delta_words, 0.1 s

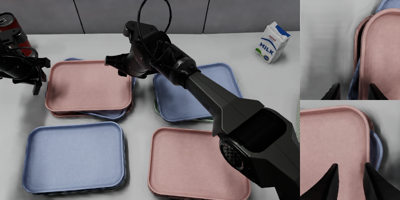R -67 627 452, -32 86 39, 94 33 4, 23. L -311 646 441, 21 95 22, 97 -23 8, 23. Camera 724, -1 87 50, 100 1 0

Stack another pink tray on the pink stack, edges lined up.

R right 4 down 12 tipnear 1 ccw 1 tipright 1 open 1 L right 11 up 6 near 3 cw 1 tipright 1 open 1
